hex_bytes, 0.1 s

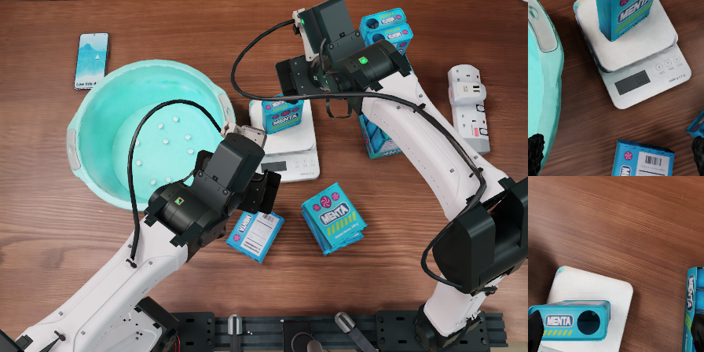R 69 700 419, -20 83 53, 94 0 35, 88. L -44 735 241, 21 82 54, 94 -3 -33, 88. Camera 903, -2 95 30, 100 2 0

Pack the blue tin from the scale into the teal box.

7D27A58338087F57F900078B7F27D97F282681F000
